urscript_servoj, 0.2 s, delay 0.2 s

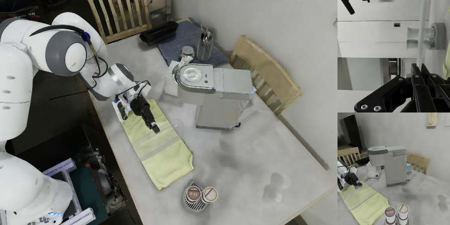R joints 38 49 -3 -110 -58 77 72, 445 18 119, 2 -100 7, 1 -7 -100, 7. Camera 291 -336 888, 27 44 -86, 86 -51 0
servoj([0.6585, 0.8511, -0.0509, -1.9229, -1.0129, 1.3384, 1.2485])
rq_move(236)

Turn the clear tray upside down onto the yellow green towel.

servoj([0.6523, 0.8922, -0.0193, -1.8764, -1.0015, 1.3256, 1.2495])
rq_move(254)
